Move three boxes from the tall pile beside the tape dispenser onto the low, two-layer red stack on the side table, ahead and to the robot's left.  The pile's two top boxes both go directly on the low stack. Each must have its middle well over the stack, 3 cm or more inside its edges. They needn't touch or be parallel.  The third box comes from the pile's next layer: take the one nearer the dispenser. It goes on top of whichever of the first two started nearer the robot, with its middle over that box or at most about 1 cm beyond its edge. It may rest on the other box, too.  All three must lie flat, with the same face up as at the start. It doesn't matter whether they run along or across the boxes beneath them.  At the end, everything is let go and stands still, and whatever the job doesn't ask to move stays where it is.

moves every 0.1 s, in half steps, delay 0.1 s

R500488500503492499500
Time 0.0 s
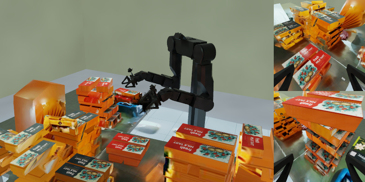C520 R467668750413539468466503594099e572678800 L505667646413538470467499594099e619678674

R500476500505484498500
R491448507509474499500
R486428510511464500500
R472420519514460503500
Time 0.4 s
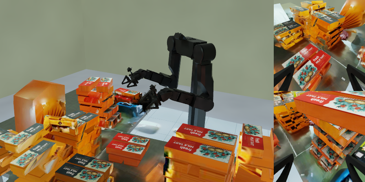C520 R469665747424546454450503587099e566675807 L505667646413538470467499594099e619678674

R465428521516458502500
R446444525517460500500
R435462527517460495500
R419484530518460492500
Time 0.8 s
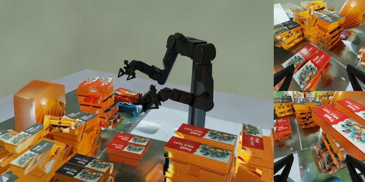C520 R464652748444551435423497564099e544664822 L505667646413538470467499594099e619678674

R409496528521458491500
R402508530520460486500
R396510534518462485500
R400512536518466485500
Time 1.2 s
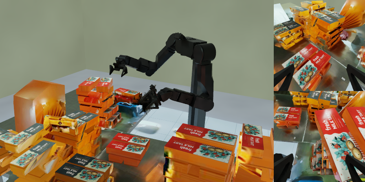C520 R449648751472561426405494531099e521645828 L505667646413538470467499594099e619678674

R404512535516470485500
R428514529512478485500
R440514523509488486500
R473518505504494489500
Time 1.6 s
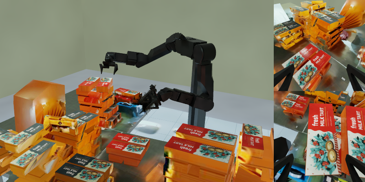C520 R434646757492569428400496507099e502626822 L505667646413538470467499594099e619678674

R490514492501502492500
R502512494
R503510497
R503510497e500496504
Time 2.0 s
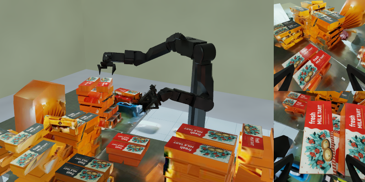C520 R432647757495570429400499505099e498622819 L505667646413538470467499594099e619678674

R503510497
R503510503
hold
hold
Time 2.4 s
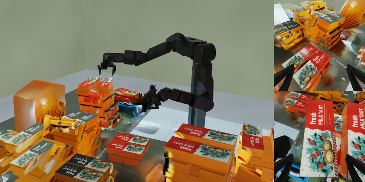C520 R432649756496570429400500505099e498622819 L505667646413538470467499594099e619678674

hold
R508524496
R514548492500502500500
R514546492
R508524490
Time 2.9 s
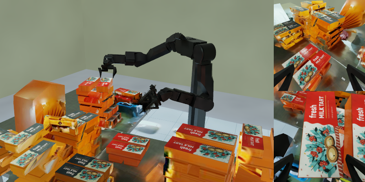C520 R433656757495572431400500507099e500624820 L505667646413538470467499594099e619678674

R499506485
R498510489e496494499
R498518493e497494501
R500528504
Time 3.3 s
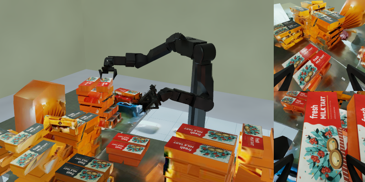C520 R434659754495570429400499506099e501627819 L505667646413538470467499594099e619678674

R497522503
R497522501
R498512499
R500506494e498496499
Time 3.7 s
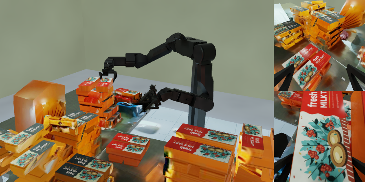C520 R434663756495572431400499506099e501627819 L505667646413538470467499594099e619678674

R502500490e496494499
hold
R499494497
R499496497
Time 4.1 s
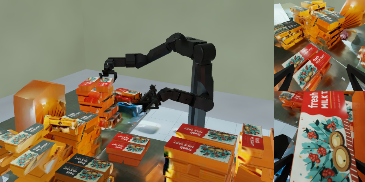C520 R434664755496571429400500506099e500627819 L505667646413538470467499594099e619678674

R498496499
R498496499
hold
R499498497500500500461
R498498499500500500461
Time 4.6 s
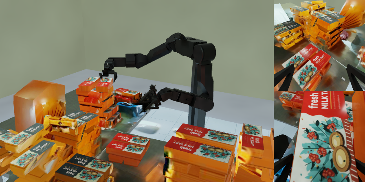C520 R434664755495570429400500506093e500627819 L505667646413538470467499594099e619678674

R500498500500500500475
R499498502500500500479
R499498497500500500479
R498500499500500500479
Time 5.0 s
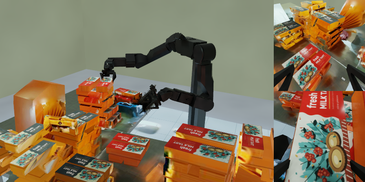C520 R434664755496570429400500507082e500627819 L505667646413538470467499594099e619678674

R498478499 L498490506499508497500
R497456501 L497480514498518495500
R504430495499498502490 L494454517493530495500
R507404492500496506490 L486432520491538497500
R538426465500488511490 L482418525487544495500
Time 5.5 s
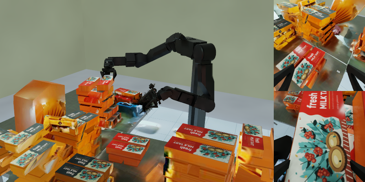C520 R436657754499571430400505506082e500625820 L505665651411544485483500599099e619676667

R572456437499482508490 L485420531488548493500
R604488415498474506490 L485420529487548495500
R615506412499472504490 L486424527488548493500
R613498412497474501490e510526495 L485426529488548493500
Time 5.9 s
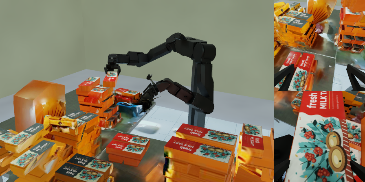C520 R448650744502572430400501497082e502625823 L503652659415550515519504598099e610669648

R611490407497474503490e504522484 L482430525488548493500
R615488402494472504490 L483440524489546490500
R619496401493472502490 L482444521490546488500e429404404
R612498411496474500490 L484454522490546488500e436394406
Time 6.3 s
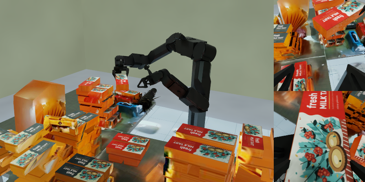C520 R467650728512572432401500483082e503630821 L502637668429556543555506583099e597657631

R602496418497476501490 L484470509483544487500
R578494437496482500490 L486490516490546486500
R563494451496486500490e494504476 L484502515493544485500e441414459
R535496474497494501490e494494493 L483510511493540485500e446412461
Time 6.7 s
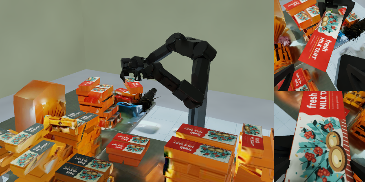C520 R485651713522571433404501471082e502634814 L500631676457564564585504552099e583639618

R516496491499494504490 L486516497486536486500
R500484496 L483518506493526489500
R497484497 L480522520497518490500e459456496
R497486497 L482520538500510494500e467464498
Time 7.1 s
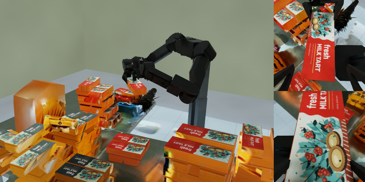C520 R487652712524572434405501468082e502634813 L499635679476569568595501532099e574628615

R497486497 L483518530
R497488497 L490512516
R496490499 L497506514e490496503
R498492499e496492505 L498504506e496492499
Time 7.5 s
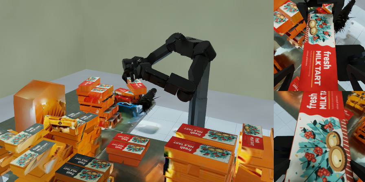C520 R487651712523571434405501468081e501633813 L497637683478570568595500531099e570625615

R498494499
L495496496
R500508504 L495496496
R502510505 L497496497
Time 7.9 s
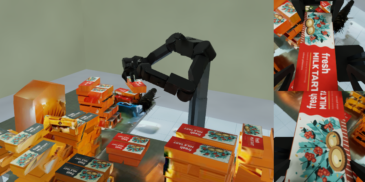C520 R487649711522570432405499468081e501633813 L497637683478570568595500531099e570625615

R501508503
R502506501
R502504501
hold
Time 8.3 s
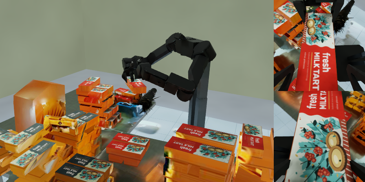C520 R487650711522571433405499468081e501632813 L497637683478570567595500531099e570624615

hold
L500512496500502500500
L500524494500504500500
L501530496
L504530501e505492493
L506532507e507494494
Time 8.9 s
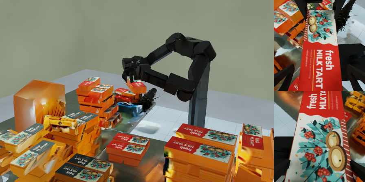C520 R487650711523570433405499468081e501632813 L496639682478570568595502530099e570624615

L508534495
L501520498
L502526501
L497532501
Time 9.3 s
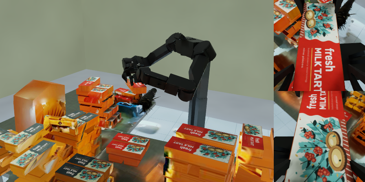C520 R487650711523570433405499468081e501632813 L496644682479571567596501529099e570624614

L493536502
L496526505
L500512513
L503506514
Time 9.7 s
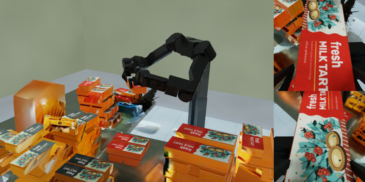C520 R487650711523570433405499468081e501632813 L495648680478572566595501530099e571625615

L503508514
L503506514
L503506514
L504506512
L502504507
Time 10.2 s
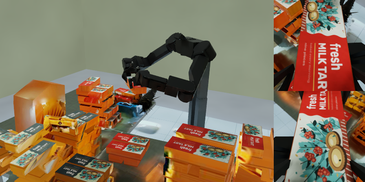C520 R487650711523570433405499468081e501632813 L495649681479571567595500530099e570626615

L500500504
hold
hold
hold
L502500501500500500460
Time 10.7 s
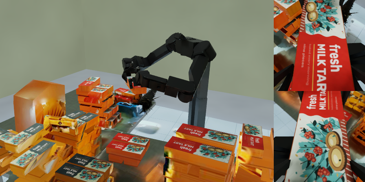C520 R487650711523570433405499468081e501632813 L495649682479571567596500530099e570626616

L502500501500502500460
L500500500500500500475
L500500500500500500479
L500500500500500500479
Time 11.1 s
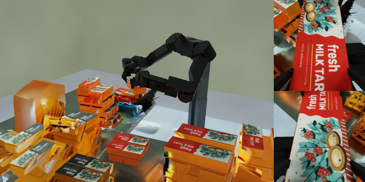C520 R487650711522570433405500468081e501632813 L495649682479571567596500529081e570626616

L500500500499500502479
R503498499500500500520
R503500499500500500520
R501500498500500500516
L498494499
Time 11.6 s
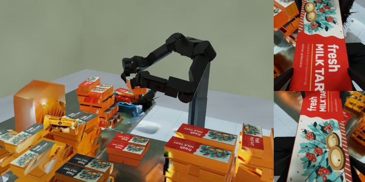C520 R487650711522570433405500468098e501632813 L496650682480571567596500529081e571627616

L498494499
L498494499
L498496499
R495482513 L507496475
R492462529 L514498452
R479440550 L514510420499486497490
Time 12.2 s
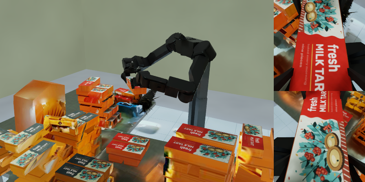C520 R488649712524570432406501467099e501631814 L497649681480571568596501527081e572627615

R472422558 L512522402499472497490
R451440559500510506500 L506542419499458497490
R432466558500518506500e502448548 L502556441500450496490
R401502561501530503500e507466539 L504552472503452499490
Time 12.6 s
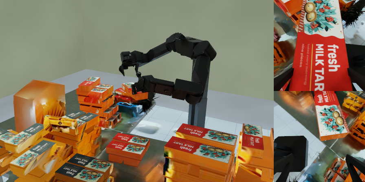C520 R480637724520569431404500472100e501623823 L496657663462571559584500554081e584630612

R373524568504538501500 L502546482502452501490
R368538564503542497500 L502544477499452502490
R368540564501544496500 L502546477499452502490
R371538568499544497495 L500544483502452501490
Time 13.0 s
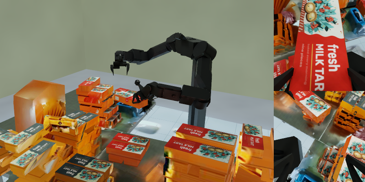C520 R456642735501571429400499497100e502620827 L494668656442572539556500583081e595640615

R369538571500544496495 L498544489502452501490
R370530569500546496474 L492544499503454503490
R366520568501548498477 L491544501503454503490e513568558
R369494554497548501460 L493546495504452501490e506566564
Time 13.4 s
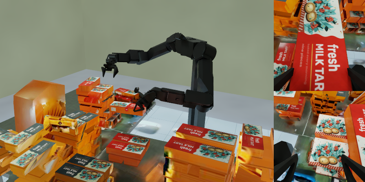C520 R434650748483572433403500524076e501620827 L492677650432572516525502597081e600649621

R371486549496550500465e474492461 L491546497506452502490
R393492542496542499460e476492461 L490546492503452503490
R411496533492534497474 L488552487504450501490
R437510521496520499486 L489560483504452500490
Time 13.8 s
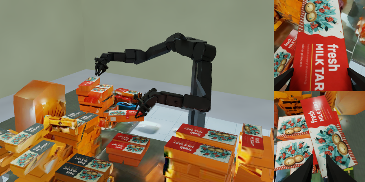C520 R410650760461571442416500555013e497618821 L490688645430570486481501598081e599661636

R458520515498512499500 L490568481503456497490
R482520504 L493582472501468496490
R495510496 L493592466501482496490
R498500489 L502586467502490494490
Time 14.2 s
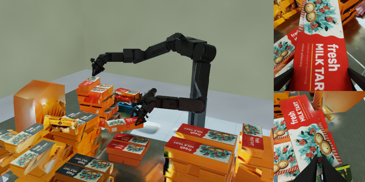C520 R404652763458571443420501560009e495616818 L487699640434569471460499592081e595667645

R498498489 L505576476502496494490
R498498489 L500558494
R498496489 L501552503
R499496491 L500530504
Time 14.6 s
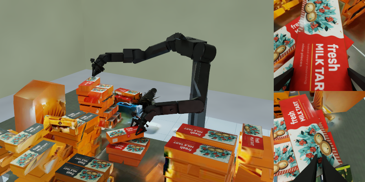C520 R404652762458571443420501560009e495616818 L488714636436571470457500590081e594668647

R500498496 L500512504
L499502504
L499502504
L499502504
L499502504
L499502504
L499502504
L499500504
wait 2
R501504496500492500500 L497500501500500500519
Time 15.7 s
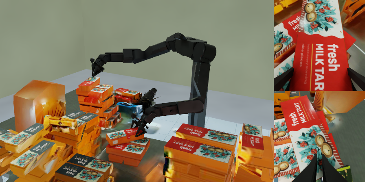C520 R404652761458571443420501560009e495615817 L488715636436571470457499590081e594668648

R502510494500486500500 L497500501500500500519
R496520499499488497500 L497500501500500500516
R497530501501490496500 L501498498
R497540508 L514482503
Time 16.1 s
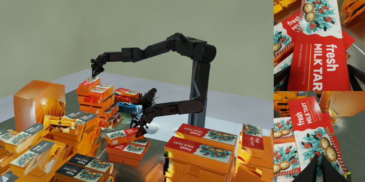C520 R405654759463570438414499550009e492612814 L487715637436571470457499590099e594668648

R499542508 L526462510
R516534504 L542436520
R533526497 L563434519
R552526491 L561424520
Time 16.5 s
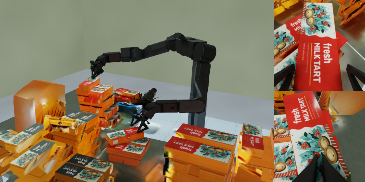C520 R404656758463570439414499552009e492613813 L493705640437572471456498590099e598668647

R560528488 L550412521497504503500
R558526487 L537392516496504505500
R555526490 L534384511494502504500
R532508501499496497517 L526404510496502505500
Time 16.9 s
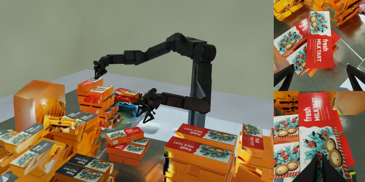C520 R412656755462570439414499552009e497619819 L501687643438573470455499590099e603667643

R514492509501496496517 L516424508496504505500
R498478518501500496540 L507454498494502504500
R492464523498502499540 L501474492494502504500e503498497
R491470520497504501540 L505492493e506502502
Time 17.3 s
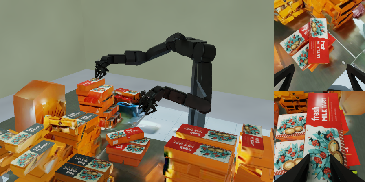C520 R414653754466571438413500548056e498620820 L503678645436572471458499591099e604666641

R494484515497504501540 L507496492
R498496516500502500531 L506498496
R498496516500502500515 L506498496
R496494516 L505496498
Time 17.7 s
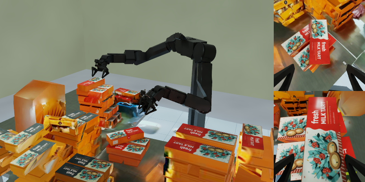C520 R414652754466571438413500549097e497619820 L503678644436571471458499591099e604666641

R496494516 L505500498
R497494514 L504502500
R498496510 L504504500
R499496504 L504504500
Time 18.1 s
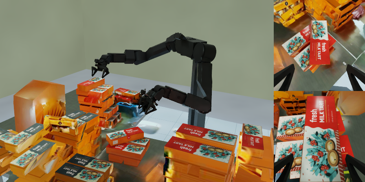C520 R414652756465571439413500549099e498619820 L503677644436571470457500590099e604666641

L502504501
L502502501
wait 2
R501508498498498499500
R500518496500496500500
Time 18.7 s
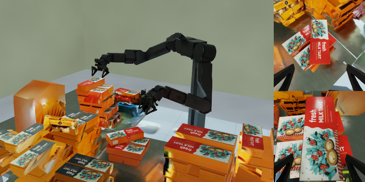C520 R414652756465571438413500549099e498619821 L503678644436571470457500590099e604666641

R499526497
R498530499
R501530498
R501536498
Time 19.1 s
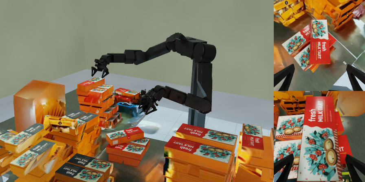C520 R413653757464569437413499549099e498619821 L503678644436571470457500590099e604666641

R501540496
R502546494
R503550491502498494500
R503552491502498494500
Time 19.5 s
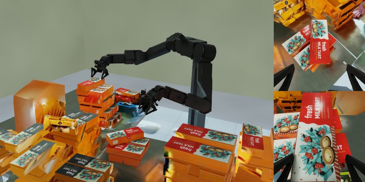C520 R412656758464569437413499549099e498619820 L503678644436571470457500590099e604666641

R503544491504498495500
R505528491504498495500
R505518491
R504516489
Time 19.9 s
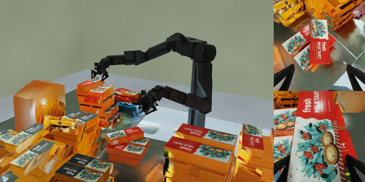C520 R412660759465569437413501549099e497619819 L503678644436571470457500590099e604666641

R504514489
R504514489
R502508488
R500504494
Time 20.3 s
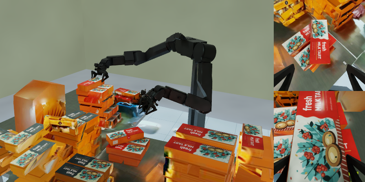C520 R412662757466570437413501548099e497620818 L503678644436571470457500590099e604666641

hold
hold
hold
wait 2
R500500500500500500461
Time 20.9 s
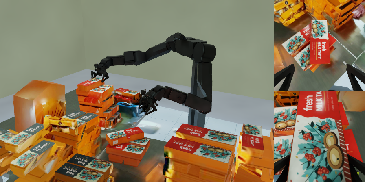C520 R412662757466571438412501548099e497620818 L503678644436571470457500590099e604666641

R500500500500500500461
R500500500500500500475
R500500500500500500479
R500500500500500500479
